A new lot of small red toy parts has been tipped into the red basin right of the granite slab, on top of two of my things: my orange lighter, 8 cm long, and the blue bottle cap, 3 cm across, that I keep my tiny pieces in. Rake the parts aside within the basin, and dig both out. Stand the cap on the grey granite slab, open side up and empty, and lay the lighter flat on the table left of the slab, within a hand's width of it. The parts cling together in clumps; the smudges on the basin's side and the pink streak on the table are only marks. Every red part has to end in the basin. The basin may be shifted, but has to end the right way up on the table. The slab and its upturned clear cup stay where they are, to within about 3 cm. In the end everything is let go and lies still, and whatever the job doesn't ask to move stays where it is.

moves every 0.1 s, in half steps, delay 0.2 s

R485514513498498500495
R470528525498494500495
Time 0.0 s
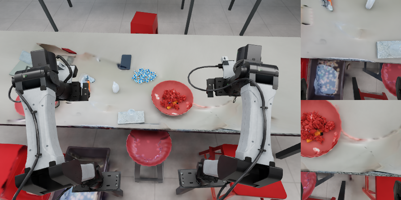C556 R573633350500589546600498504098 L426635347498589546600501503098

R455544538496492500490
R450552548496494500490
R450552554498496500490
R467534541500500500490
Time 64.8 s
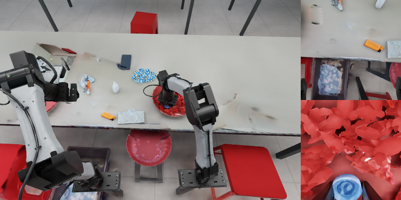C556 R528709379502600506595500468030 L415635346498589546600501503098

R499498506
R499498506
R499496506502500502495
R498498504502500502495
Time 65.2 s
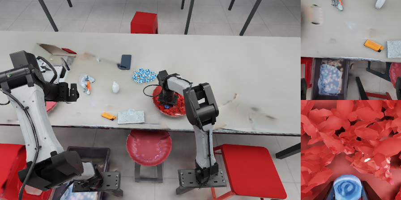C556 R528709379503600507595500468030 L415635346498589546600501503098

R498498502502500502490
R500498502500500500495
R500500500500500500495
R500502498498500500495
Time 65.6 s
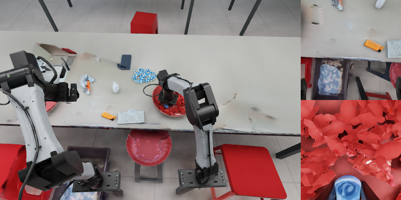C556 R528709380502600508595501468027 L415635346498589546600501503098

R502504496498500500505
R502502498
R500502498
R500504496
R500502496
R500502498
R500502498
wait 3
R500474498
R500444500
R498424500502488502500
R500412498502474502500
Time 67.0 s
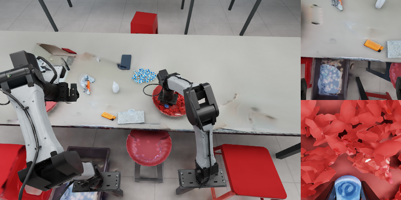C556 R528707380502600507595500468027 L415635346498589546600501503098

R499416492502460502500
R501426492502450502500
R499438488500446502500
R499444488500442502500
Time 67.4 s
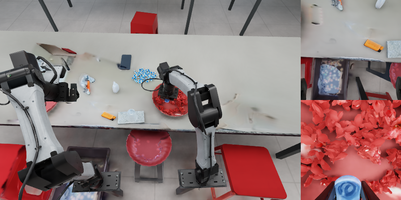C556 R527693381500599511599502483027 L415635346498589546600501503098

R491450489502442504500
R483454487504440504500
R471464484504440506500
R460472483504440506500
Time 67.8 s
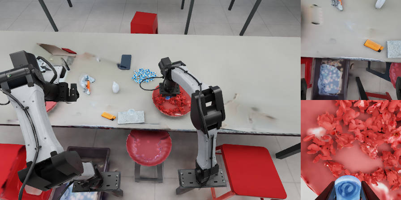C556 R526686380496599511599503510027 L415635346498589546600501503098

R450482480504440506500
R440488477506440505500
R434490475507440507500
R436494473507440507500
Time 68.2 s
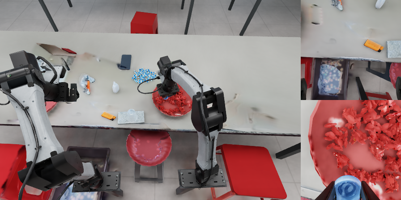C556 R521684378492599510593503537027 L415635346498589546600501503098

R438500473507440507500
R440506475507442507500
R442514475505442508500
R444518477505442508500
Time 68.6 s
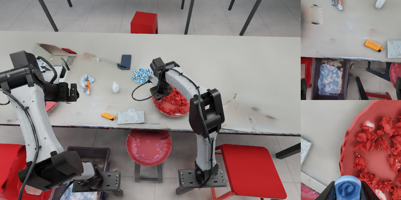C556 R512683374487599510578504562027 L415635346498589546600501503098

R446526478505440508500
R448534478505440508500
R450546478505440508500
R452556480503440508500
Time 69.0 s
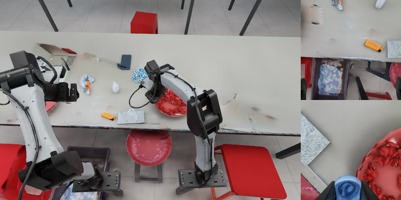C556 R505684372482598509558503582027 L415635346498589546600501503098

R456560482502444506500
R461560485501450506500
R467564485498456504500
R475556486496468504500
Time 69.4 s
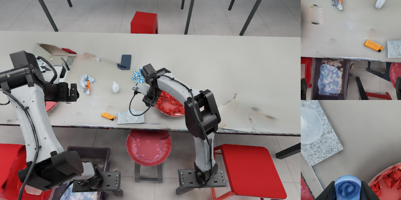C556 R499688370478597507534501594027 L415635346498589546600501503098

R479552486496474502500
R481546486496476502500
R479548486494478502500
R481550484492478503500
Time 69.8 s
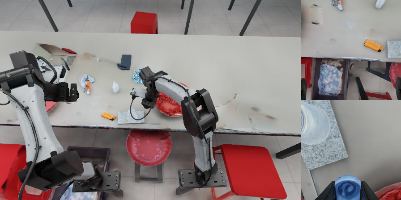C556 R497691370476597506521499598027 L415635346498589546600501503098

R482552481492478503500
R482550481492478503500
R484546481492484503500
R487542483492488501500
